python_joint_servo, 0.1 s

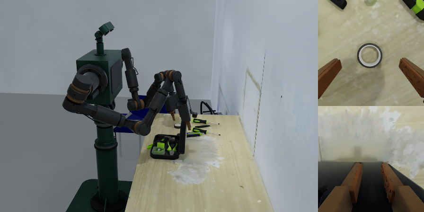R joints 152 -110 63 81 9 -130 -142, 513 -219 170, 26 0 -97, -1 -100 0, 22. L joints -106 -111 136 -115 9 124 -13, 433 157 70, 26 -15 -95, -50 -87 0, 70. Camera 519 -1773 848, -10 93 -34, 99 11 0
right.servo_j([2.651, -1.912, 1.105, 1.409, 0.154, -2.270, -2.476])
right.gripper.move(0.022)
left.servo_j([-1.847, -1.937, 2.381, -2.004, 0.164, 2.158, -0.230])
left.gripper.move(0.070)

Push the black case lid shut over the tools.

right.servo_j([2.582, -1.941, 1.074, 1.583, 0.124, -2.394, -2.441])
